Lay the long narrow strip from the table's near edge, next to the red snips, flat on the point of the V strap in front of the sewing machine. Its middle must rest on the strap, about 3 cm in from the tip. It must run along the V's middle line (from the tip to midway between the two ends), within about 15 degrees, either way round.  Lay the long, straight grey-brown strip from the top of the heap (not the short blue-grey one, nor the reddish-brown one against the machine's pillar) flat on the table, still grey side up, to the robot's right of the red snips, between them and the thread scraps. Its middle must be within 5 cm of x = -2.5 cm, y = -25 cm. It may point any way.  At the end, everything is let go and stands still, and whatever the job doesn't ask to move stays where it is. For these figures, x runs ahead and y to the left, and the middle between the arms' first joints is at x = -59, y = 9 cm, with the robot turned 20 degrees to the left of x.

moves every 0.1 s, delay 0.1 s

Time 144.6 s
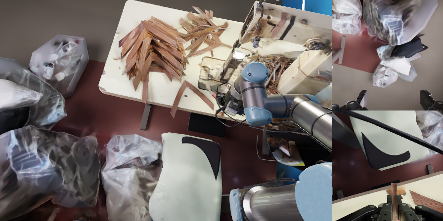C568 R578732340500600499409500542010 L353640297491589545401497485088

R431509565501467500491
R437514556501474500491
R443521538500482500491
R446526523500489500491
R452523512500494500491
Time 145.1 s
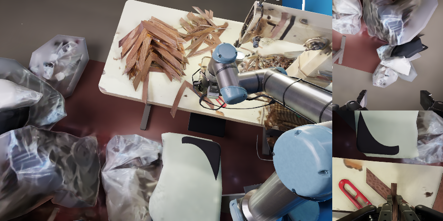C568 R558735358500600500401500511010 L353640297491589545401497485088

R457519506
R465514502
R472511501
R481507500
R488504500
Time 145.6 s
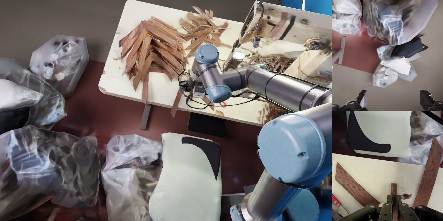C568 R546740360500600500400500507010 L353640297491589545401497485088

R493502500
R497501501
hold
hold
hold
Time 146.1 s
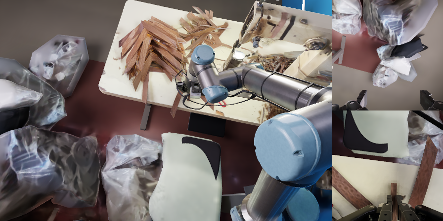C568 R543741360500600500400500507010 L353640297491589545401497485088

hold
hold
R501499500500500500517
R501499500500500500517
R500498499500500500517
R500497499500500500517
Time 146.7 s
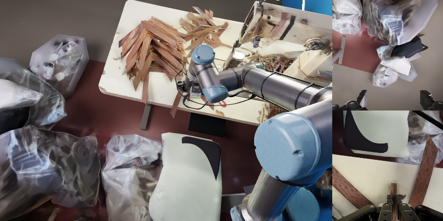C568 R544741360500600500400500507015 L353640297491589545401497485088

R500491499500500500507
R500484499
R508469500501501499500
R515454501503503498500
R538453502508507496500
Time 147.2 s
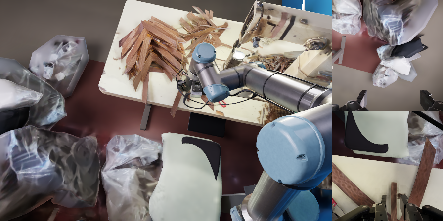C568 R544738360500600500400500507027 L353640297491589545401497485088

R558456502512511495500
R579466502516515493500
R592474502518517492500
R600480502520519491500
R605483502520520491500
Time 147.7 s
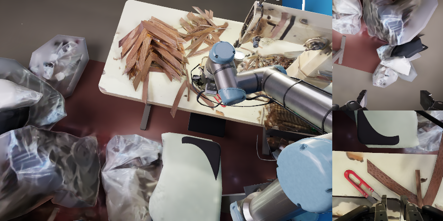C568 R562726361506599512402504519027 L353640297491589545401497485088

R607484502521520491500
R608485502521520490500
R608486502521520490500
R609486502521520490500
R605494506520519491500
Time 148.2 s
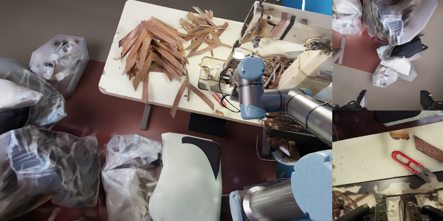C568 R594721362520593531409507540027 L353640297491589545401497485088

R601501510519518492500
R589514515515515493500
R579525519512512494500
R563534522508508496500
R551539524506505497500
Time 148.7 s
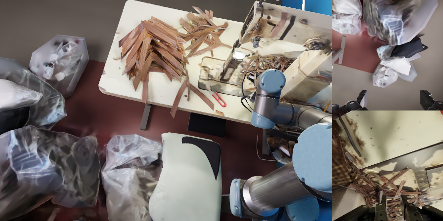C568 R623722366534584542417505556027 L353640297491589545401497485088

R536535521503503498500
R524530517
R515520512
R508513508
R504507504
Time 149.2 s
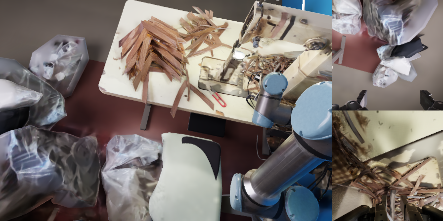C568 R634732372537582544420505559027 L353640297491589545401497485088

R501504503
R500502502
hold
hold
hold
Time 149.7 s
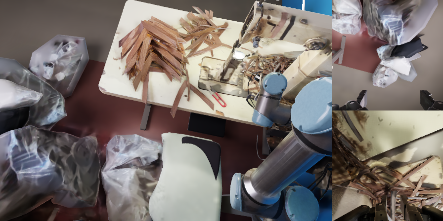C568 R635733373537582544420505559027 L353640297491589545401497485088

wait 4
R500501501
R501502501
R501502502
R501502502
R502502502
R502503502
R502503502
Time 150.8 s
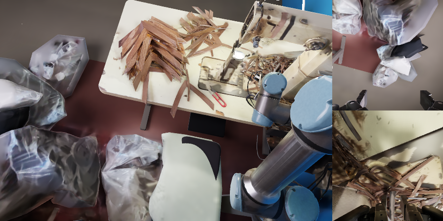C568 R635734374537582544420505559027 L353640297491589545401497485088

R502503501
R502503501
R503503501
R503503502
R503503502
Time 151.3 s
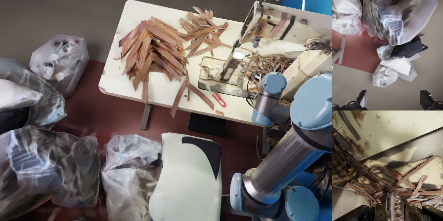C568 R635735374537582544420505559027 L353640297491589545401497485088

R502503502
R502504502
R502504502
R502504502
R502503501
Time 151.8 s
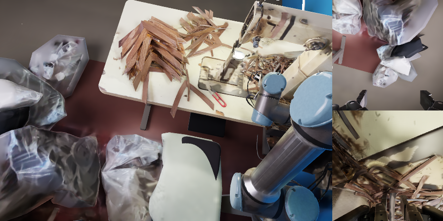C568 R636736375537582544420505559027 L353640297491589545401497485088

R502503501
R502503501
R503503502
R503503502
R502503501500500500474
